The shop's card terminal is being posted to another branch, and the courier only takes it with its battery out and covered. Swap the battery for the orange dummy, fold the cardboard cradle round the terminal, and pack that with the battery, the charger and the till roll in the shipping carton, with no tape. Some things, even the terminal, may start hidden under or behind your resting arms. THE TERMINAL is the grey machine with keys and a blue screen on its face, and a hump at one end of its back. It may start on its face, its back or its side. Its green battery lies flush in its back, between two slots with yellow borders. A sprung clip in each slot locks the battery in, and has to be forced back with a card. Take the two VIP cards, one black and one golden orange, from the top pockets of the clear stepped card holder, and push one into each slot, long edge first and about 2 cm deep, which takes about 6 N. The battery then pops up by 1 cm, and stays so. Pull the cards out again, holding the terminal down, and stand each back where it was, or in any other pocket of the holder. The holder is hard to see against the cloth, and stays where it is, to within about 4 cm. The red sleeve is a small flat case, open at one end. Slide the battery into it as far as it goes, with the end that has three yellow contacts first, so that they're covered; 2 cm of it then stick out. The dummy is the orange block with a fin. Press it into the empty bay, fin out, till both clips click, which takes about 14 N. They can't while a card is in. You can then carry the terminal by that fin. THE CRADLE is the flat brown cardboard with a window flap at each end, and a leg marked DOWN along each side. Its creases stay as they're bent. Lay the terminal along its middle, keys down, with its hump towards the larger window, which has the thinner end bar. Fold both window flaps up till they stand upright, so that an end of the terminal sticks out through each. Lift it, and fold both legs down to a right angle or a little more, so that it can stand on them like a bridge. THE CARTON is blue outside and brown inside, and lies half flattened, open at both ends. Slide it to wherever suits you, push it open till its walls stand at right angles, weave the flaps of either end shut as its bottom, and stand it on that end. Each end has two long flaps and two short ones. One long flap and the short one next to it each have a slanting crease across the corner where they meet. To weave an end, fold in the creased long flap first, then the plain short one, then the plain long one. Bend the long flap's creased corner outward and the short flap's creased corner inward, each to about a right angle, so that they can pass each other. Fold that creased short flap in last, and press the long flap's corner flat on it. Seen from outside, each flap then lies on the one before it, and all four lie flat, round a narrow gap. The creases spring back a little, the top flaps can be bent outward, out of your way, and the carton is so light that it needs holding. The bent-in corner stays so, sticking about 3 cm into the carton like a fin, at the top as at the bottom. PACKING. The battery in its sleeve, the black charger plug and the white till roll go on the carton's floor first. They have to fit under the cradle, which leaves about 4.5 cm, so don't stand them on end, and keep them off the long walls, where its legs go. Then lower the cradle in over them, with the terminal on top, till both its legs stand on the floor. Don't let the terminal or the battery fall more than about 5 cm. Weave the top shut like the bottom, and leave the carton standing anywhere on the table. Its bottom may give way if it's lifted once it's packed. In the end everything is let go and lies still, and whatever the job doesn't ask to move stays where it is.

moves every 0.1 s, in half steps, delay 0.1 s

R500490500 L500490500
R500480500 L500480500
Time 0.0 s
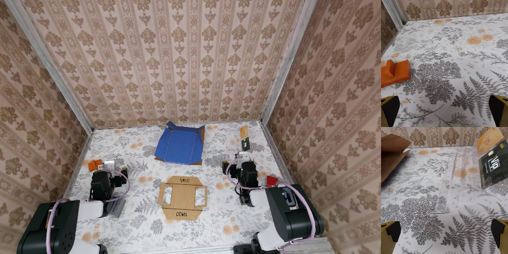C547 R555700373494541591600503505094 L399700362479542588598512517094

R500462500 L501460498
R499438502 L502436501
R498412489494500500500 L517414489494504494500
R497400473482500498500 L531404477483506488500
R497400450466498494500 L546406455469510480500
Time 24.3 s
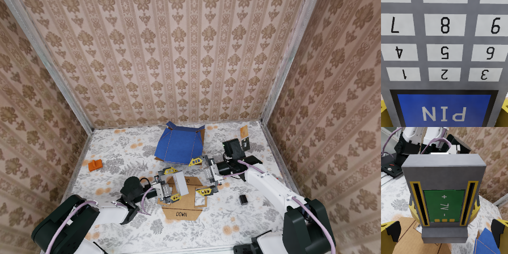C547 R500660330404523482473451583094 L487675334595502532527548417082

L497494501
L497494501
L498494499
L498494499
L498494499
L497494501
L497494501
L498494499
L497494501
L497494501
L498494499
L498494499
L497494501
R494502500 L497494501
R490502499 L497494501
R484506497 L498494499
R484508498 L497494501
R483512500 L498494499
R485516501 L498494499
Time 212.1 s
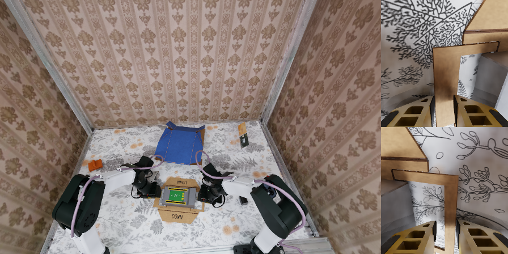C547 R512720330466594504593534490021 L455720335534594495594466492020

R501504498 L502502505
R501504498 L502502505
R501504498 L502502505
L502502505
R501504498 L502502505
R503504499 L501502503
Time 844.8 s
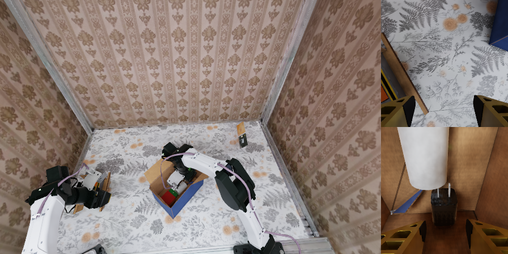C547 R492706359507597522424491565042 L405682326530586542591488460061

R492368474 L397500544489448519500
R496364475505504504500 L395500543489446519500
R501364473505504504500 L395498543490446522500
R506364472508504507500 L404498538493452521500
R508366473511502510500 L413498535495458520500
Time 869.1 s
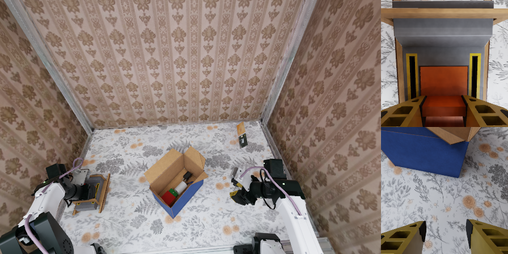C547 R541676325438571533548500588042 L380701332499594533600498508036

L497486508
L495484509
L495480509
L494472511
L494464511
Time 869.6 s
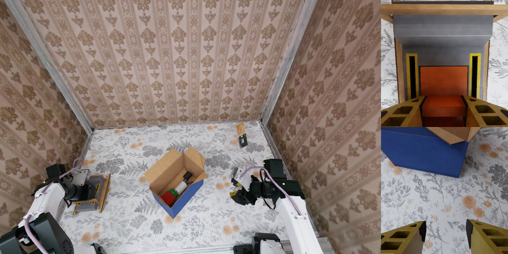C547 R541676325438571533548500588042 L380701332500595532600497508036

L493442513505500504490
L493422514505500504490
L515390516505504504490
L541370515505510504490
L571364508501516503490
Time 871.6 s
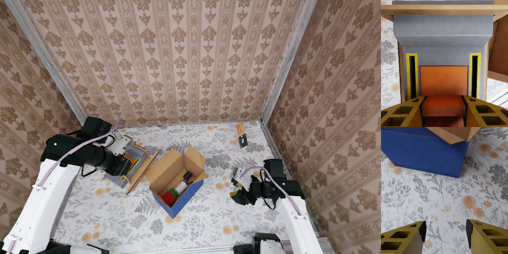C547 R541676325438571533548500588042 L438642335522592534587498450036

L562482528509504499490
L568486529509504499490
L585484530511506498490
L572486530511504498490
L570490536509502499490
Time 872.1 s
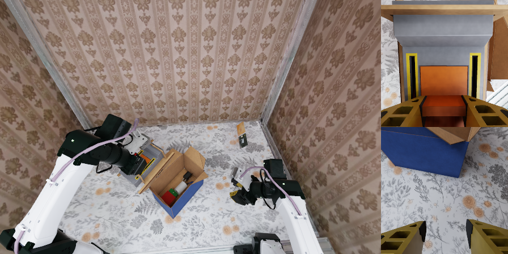C547 R541676325438571533548500588042 L451640335527591533581498441036

L577494540509500499490
L592496541506502500490
L577502534
L571512532504498501490
L569524527503496503490
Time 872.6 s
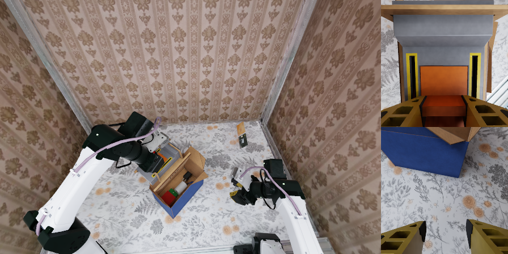C547 R541676325438571533548500588042 L467641337530591529576496435036

L579528528503498503490
L566522530506496502490
L551528535505494504490
L536530536507492505490
L533532537508492503490
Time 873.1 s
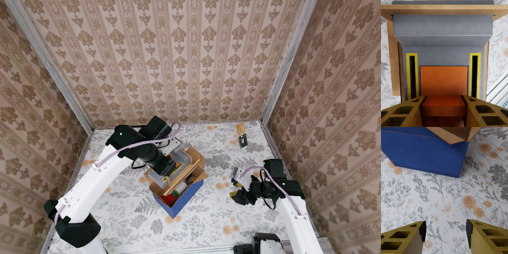C547 R541676325438571533548500588042 L476647336527594523574495432036

L532536535508494503490
L528540533506494502490
L524534534508494503490
L524528534508494501490
L525522532511494500490
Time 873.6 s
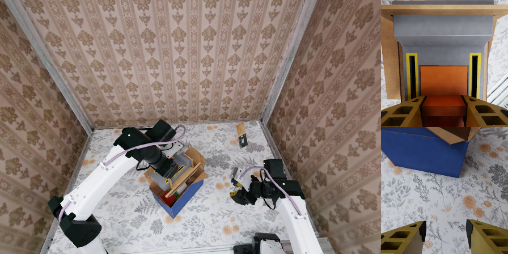C547 R541676325438571533548500588042 L477652336525595520574495433036

L523522531511494500490
L521522531511494500490
L520516528511494500490
L520506528511494498490
L518500528513494498490
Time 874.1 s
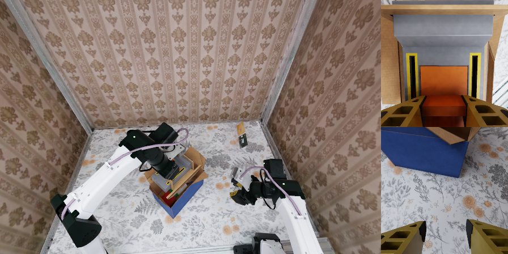C547 R541676325438571533548500588042 L478657337523595519574495433036

L518498526513494498490
L517498525513494498490
L517498525511494498490
L517500525511494498490
L517498525511494498490
L517498523511494498490
L515498522511494498490
L515498522511494498490
L515498522511494498490
L515498522511494498490
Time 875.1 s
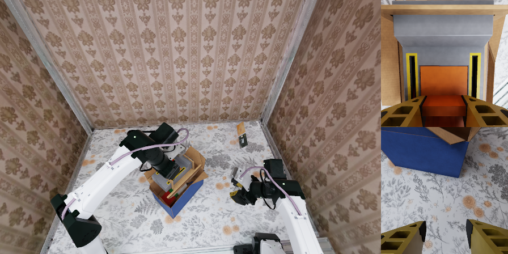C547 R541676325438571533548500588042 L478657337523595519574495433036

L515496522511494498490
L513498522511496500490
L512498519509496499490
L513498517509496499490
L513498517509496499490
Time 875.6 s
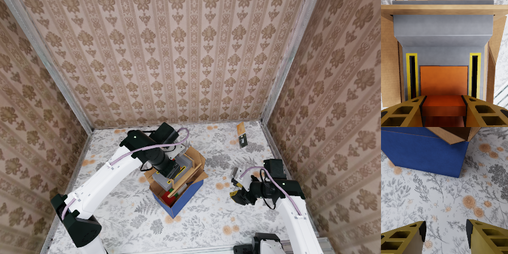C547 R541676325438571533548500588042 L479657338524595521575496434036

L513498517509496499490
L511498517509496499490
L511498517509496499490
L511500517508496501490
L511500517508496501490
L511500517508498501490
L511498517507498498490
L511500517507498498490
L512500515507498498490
L512500515506498500490
L511500517506498500490
L512498515507498498490
L512498515507498498490
L512500515506498500490
L511500517506498500490
L511498517507498498490
L512500515506498500490
L512500515506498500490
L512498515507498498490
L512498515507498498490
L512500515506498500490
L512500515506498500490
L511498517506498500490
L512498515506498500490
L512498515507498498490
L512498515507498498490
L512500515506498500490
L511500517506498500490
L512500515506498500490
L511498517507498498490
L512500515506498500490
L512500515506498500490
L512498515507498498490
L511498517507498498490
L512498515506498500490
L512500515506498500490
L512498515506498500490
L512500515506498500490
L511498517507498498490
L511498517507498498490
L515498518507498498490
L518498521506498500490
L515498522507498498490
L515498522507498498490
L516498521506498500490
L516500521506498500490
L516498521506498500490
L516500521506498500490
L516500521506498500490
L514500520506498500490
L514500520506498500490
L514500520506498500490
L516500521506498500490
L516500521506498500490
L513500517506498500490
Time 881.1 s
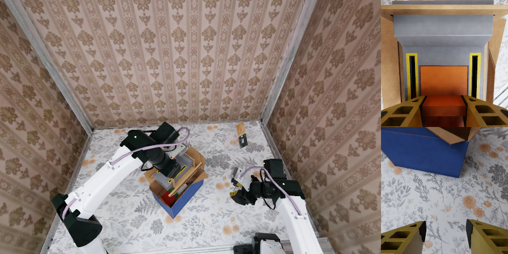C547 R541676325438571533548500588042 L479657339524595522575496434036

L511498517506498500490
L512498515506498500490
L512498515507498498490
L512498515507498498490
L512498515507498498490
L512498515506498500490
L512498515506498500490
L510498514
L510498514
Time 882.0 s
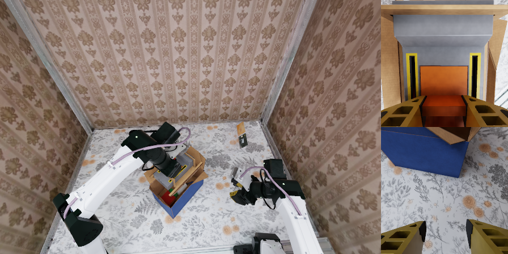C547 R541676325438571533548500588042 L480657339523595523575497434036

L510498514
L510498514
L510498514
L509498512
L506498506
L503498503
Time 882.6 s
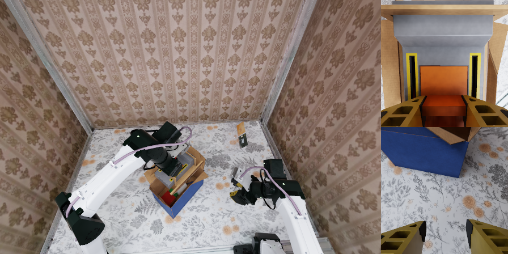C547 R541676325438571533548500588042 L481657341523594524575498434036

hold
hold
L500506500
L499514497
L497524497
L493530491
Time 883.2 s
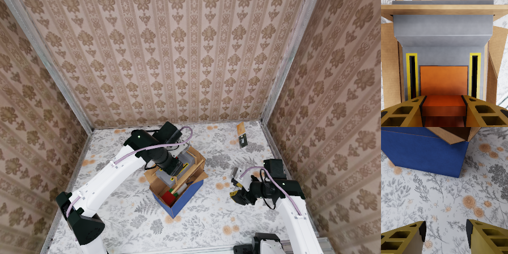C547 R541676325438571533548500588042 L481658342523594525575499434036

L491524488
L491514488
L489506488504498495490
L489504488506498494490
L489504488506498494490
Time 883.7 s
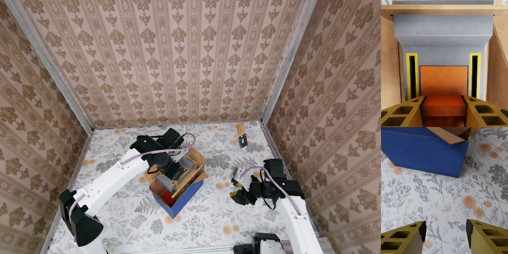C547 R541676325438571533548500588042 L481667341521595522576499435036

L489508488506500496490
L491508490504500495490
L493510491504500495490
L491512490
L491514490504500495490
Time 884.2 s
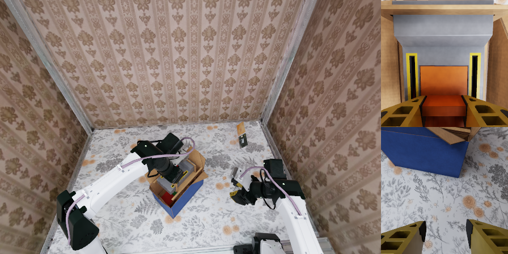C547 R541676325438571533548500588042 L481671340521595523576499435036

L491512490504500495490
L493512491504500495490
L494512492506500496490
L494514492504500495490
L492514493504500495490
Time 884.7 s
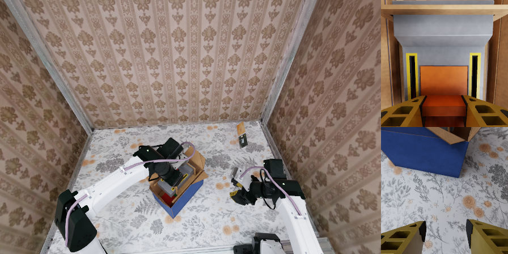C547 R541676325438571533548500588042 L480678340521595523576499435036

L492514493504500495490
L492516493504500495490
L492516493504500495490
L494516494504500495490
L494516494506500496490
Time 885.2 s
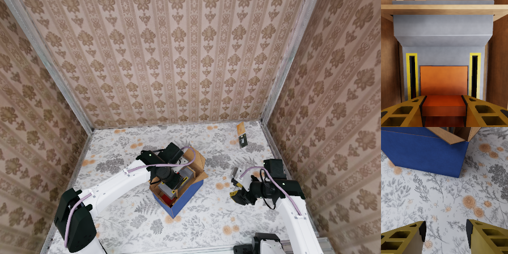C547 R541676325438571533548500588042 L480685340521595523576499435036

L494518494506500496490
L494520494504500495490
L494516494504500495490
L496514494504500495490
L494514494504500495490
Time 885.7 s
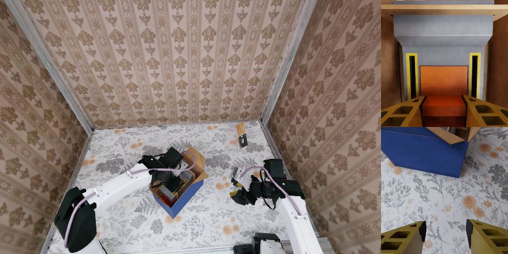C547 R541676325438571533548500588042 L480691340521595523576499435036

L494516494
L494516494
L494512494
L494512494
L492514493
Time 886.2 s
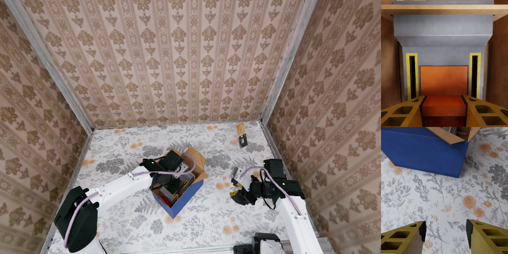C547 R541676325438571533548500588042 L480695340523594524576499435036

L492514493
L492514493
L492514493
L491518490
L491516490
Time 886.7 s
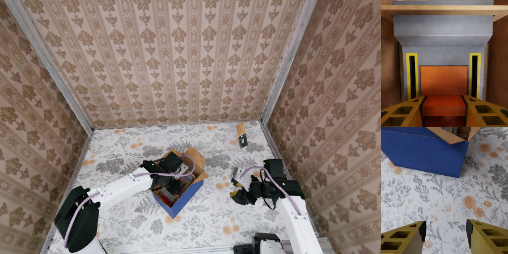C547 R541676325438571533548500588042 L481697340523594525576499435036

L491512490
L491508490
L491508490
L489508490
L489508490
L489508490
L491508490
L489508490
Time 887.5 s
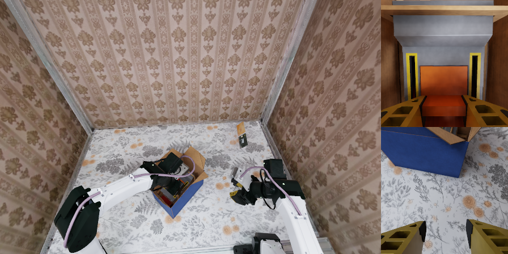C547 R541676325438571533548500588042 L481698340524594526576499435036

L491506490
L493504491
L492504493
L493504491
L493504491
L491504490
L491504490
L493504491
L493504491
L493502491
L492502493
L493502491
L493502491
L493502491
L493502491
L493502491
L492500493
L496498494
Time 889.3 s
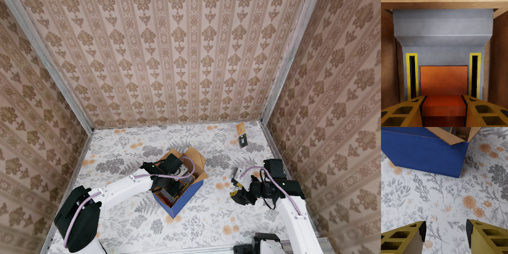C547 R541676325438571533548500588042 L480699340523594525576499435036

L494498494
L494496494
L494496494
L494496494
L494496494
L494496494
L496496494
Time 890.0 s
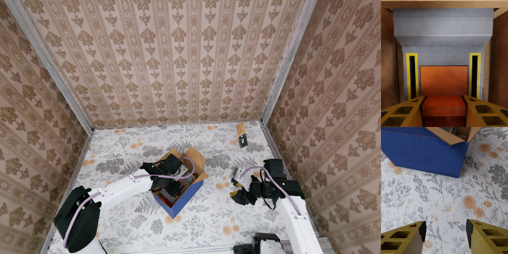C547 R541676325438571533548500588042 L480699340523594525576499435036

L497496497
L497498497
L497498497
L497498497
L497498497
L497498497
L497498497
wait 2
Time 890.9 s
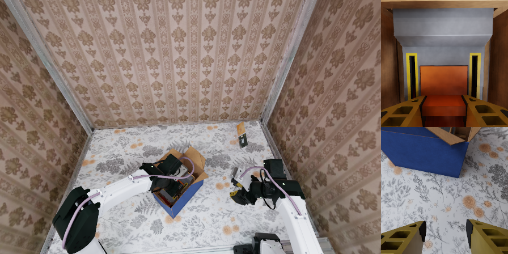C547 R541676325438571533548500588042 L480699339524594526576499435036

hold
hold
hold
hold
hold
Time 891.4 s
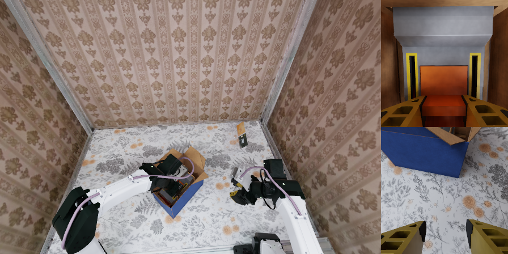C547 R541676325438571533548500588042 L479699339523594525576499435036

hold
L500498500
hold
L500496500
L500494500
L502494501
L502494501
L501494503
L503494503
L503494503
L503494503
L502494505
L503494503
L503494503
L503494503
L503494503
L503494503
L503494503
L503494503
L503494503
L503494503
L502494505
L502494505
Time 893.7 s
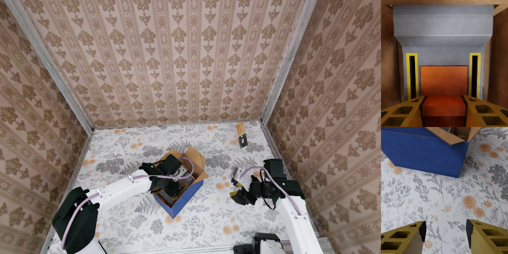C547 R541676325438571533548500588042 L479699338522594524576499435036

L504494506
L505496504
L505496504
L504496506
L504496506
L506496506
L507496505
L506496506
L504496506
L504496506
L506496506
L506496506
L506496506
L504496506
L504496506
L506496506
L507496505
L507496505
L504496506
L504496506
L504496506
L505496504
L504496506
L505496504
L504496506
L505496504
L504498506
L505498504
L503498503
L505498504
L503498503
L503498503
L502498505
L502498505
L505498504
L505498504
L505498504
L505498504
L505498504
L502498505
L502498505
L503498503
L505498504
L505498504
L505498504
L505498504
L502498505
L504498506
L506498506
L508498507
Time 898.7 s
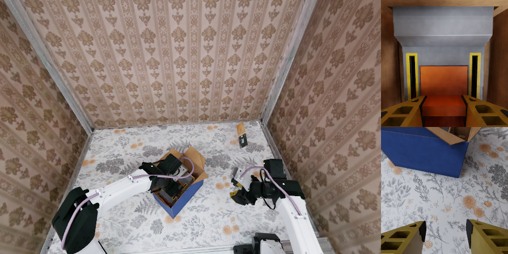C547 R541676325438571533548500588042 L479698339523594524576499435036

L506500508
L504504506
L504506506
L506506506
L506508508
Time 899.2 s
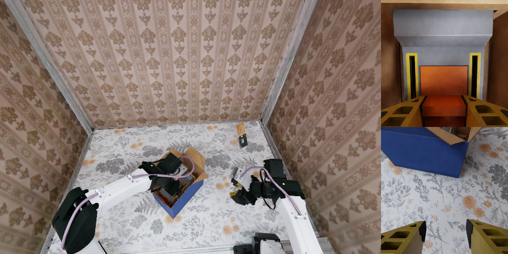C547 R541676325438571533548500588042 L480697339524594525576499435036

L506510506
L504514506
L505516504
L504518506
L504520506
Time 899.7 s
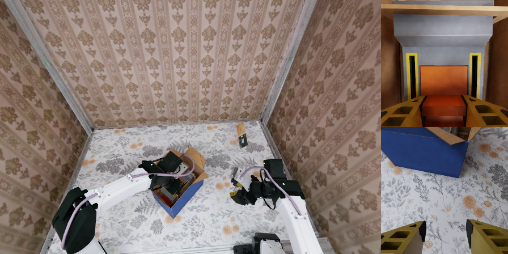C547 R541676325438571533548500588042 L481695340525593527576499435036

L504522506
L504524506496500505490
L505526504496500505490
L503526503496500505490
L503526503494500504490
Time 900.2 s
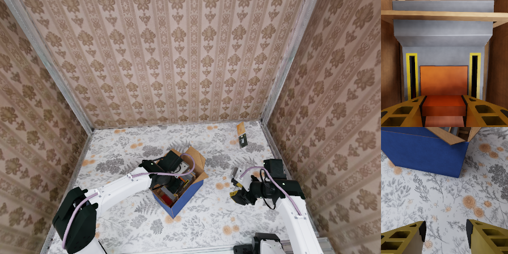C547 R541676325438571533548500588042 L481695341525593527576498435036

L501526503494500504490
L503526503494500504490
L502526501496500505490
L501526503496500505490
L501526503496500505490
L501526503494500504490
L501526503494500504490
L501526503494500504490
L502528501496500505490
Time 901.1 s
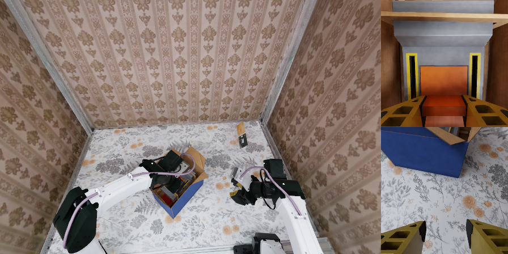C547 R541676325438571533548500588042 L481695341525593527576499435036

L502528501496500505490
L500524500
L499518502
L501516503
L501518503
L502516501
L499516502
L499516502
L499516502
L502516501
L502516501
L501516503
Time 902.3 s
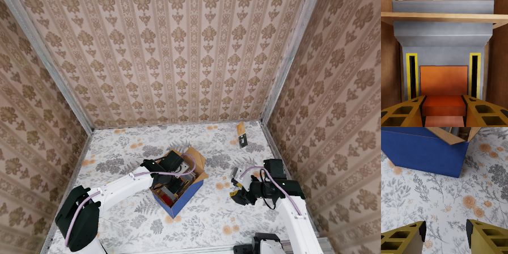C547 R541676325438571533548500588042 L481696341524594526576499435036

L499514502
L501512503
L501512503
L501512503
L501512503
L502512501
L501510503
L501506503
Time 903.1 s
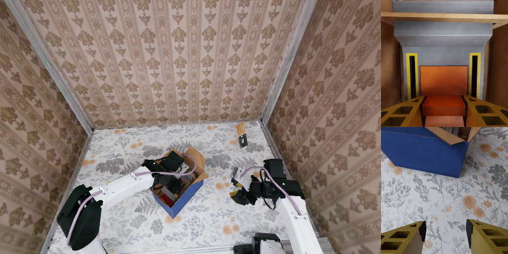C547 R541676325438571533548500588042 L481697341523594525576499435036

hold
hold
hold
hold
hold
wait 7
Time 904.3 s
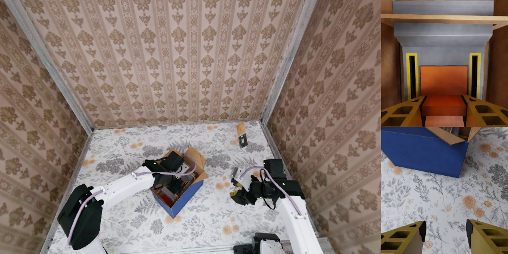C547 R541676325438571533548500588042 L482698341523594525576499435036

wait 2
L498504499
L498506499
L498506499
L497508497
L497510497
L497512497
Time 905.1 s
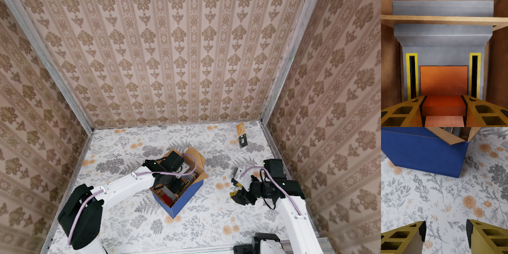C547 R541676325438571533548500588042 L482698342524594526576499435036

L495512496
L495512496
L494510494
L494510494
L494510494
L494510494
L494510494
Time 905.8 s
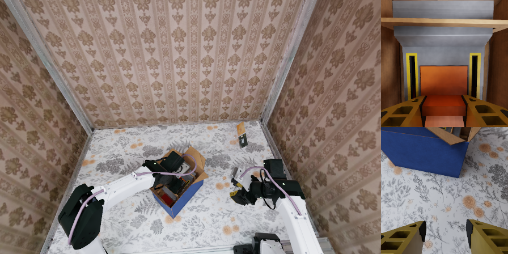C547 R541676325438571533548500588042 L482698342524594526576499435036

L493508495
L497504497
L498502499
hold
L498502499500500500515
L498502499500500500515
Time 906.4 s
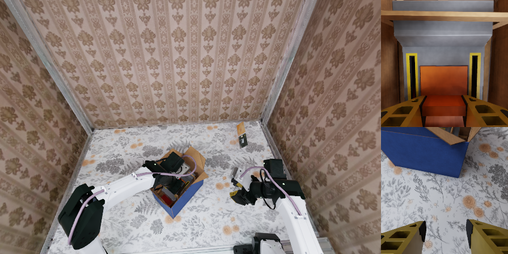C547 R541676325438571533548500588042 L482699342523594525576499435036

L499502497500500500513
L496504494
L494504494
L492506493
L493506491494500504500
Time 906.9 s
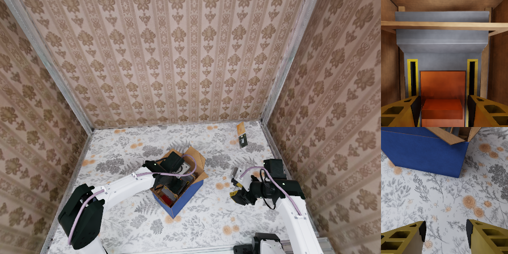C547 R541676325438571533548500588042 L483699342525593527576499435049

L493506491494500504500
L493506491494500504500
L493506491494500504500
L493506491494502504500
L493506491
L493506491
L493506489
L493506489
L495504490
L493504489
L495504490
L494504492
L494504492
L494504492
L495504490
R500500500500500500495 L495494490
R500500500500500500495 L494484492
R500500500500500500490 L494464492
R500500500500500500490 L498442495
R488488511498504495490 L498424493
R474476520494506492490 L495416490
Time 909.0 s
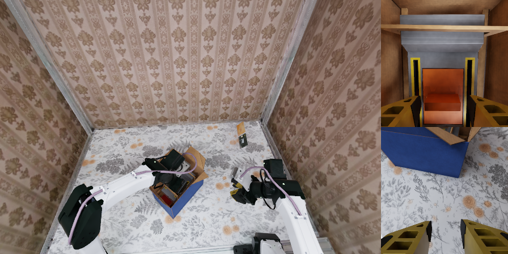C547 R540676325438571533547501588029 L483695343524594526576499435049

R454466539491514484490 L490418486
R449462558490522480490 L487420483
R451466567491530478490 L485428482
R452480574492536476492 L486428480
R449486577492540474494 L485426482
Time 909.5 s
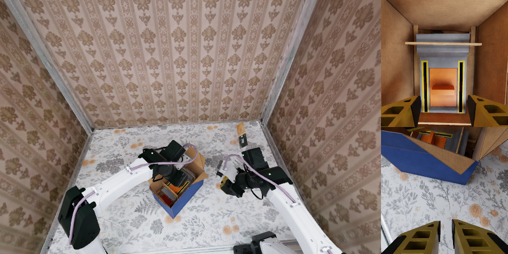C547 R528671329444579525547505588011 L483682343524594526576499435049

R452490576494538475495 L485428482
R454496577496538475495 L475428474500502500500
R455504573498536476500 L466430465503502499500
R469506557500530481500 L444440448509502493500
R483508543503524486500 L428440438518502485500
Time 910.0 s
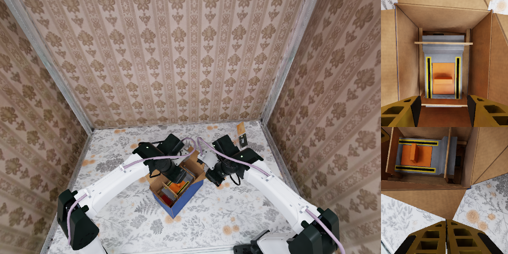C547 R516672339461589524559505581000 L482672342524593526576499435049

R495504532503520491505 L417450434522502480500
R498496529506514494500 L427454449528502476500
R498494525508510494500 L438460459530504475500
R500492519508508494500 L444464461530506475500
R498492518508506496500 L446464460530508475500
